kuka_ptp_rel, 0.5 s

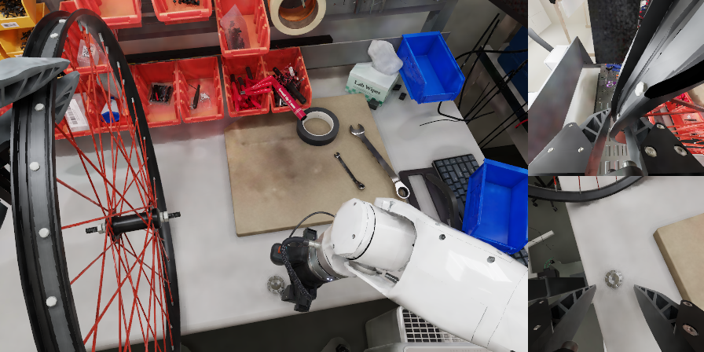R joints 42 -59 -50 -97 85 33 39, 433 -52 61, 5 37 -93, 98 -20 -3, 56. L joints -69 -15 26 -103 -31 -6 -36, 489 165 566, 77 -63 -4, -2 4 -100, 12. Camera 270 6 771, 49 -2 -87, -4 -100 0

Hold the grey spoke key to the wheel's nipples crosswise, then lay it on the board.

R: PTP_REL {A1 0.90, A2 -0.62, A3 0.07, A4 -1.42, A5 -1.05, A6 0.04, A7 -0.65}
R: GRIP(55.2)
L: PTP_REL {A1 -0.58, A2 2.48, A3 0.37, A4 -1.86, A5 1.06, A6 1.78, A7 0.06}
L: GRIP(0.0)
